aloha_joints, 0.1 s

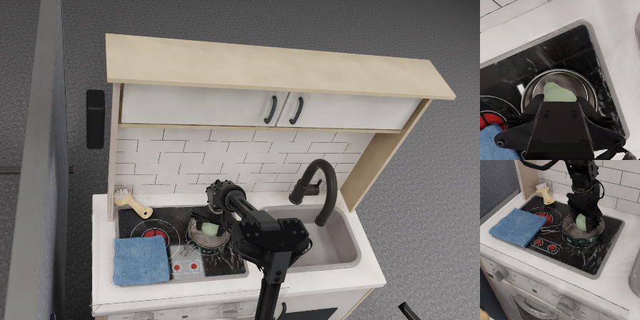R joints 1 19 20 -3 44 24, 341 0 39, 11 -5 -99, -36 -93 1, 39. Camera -208 243 886, 63 -30 -72, -18 -96 24
[0.022, 0.333, 0.344, -0.059, 0.772, 0.416, 0.69]

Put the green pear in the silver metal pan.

[0.037, 0.345, 0.359, -0.059, 0.753, 0.431, 0.93]
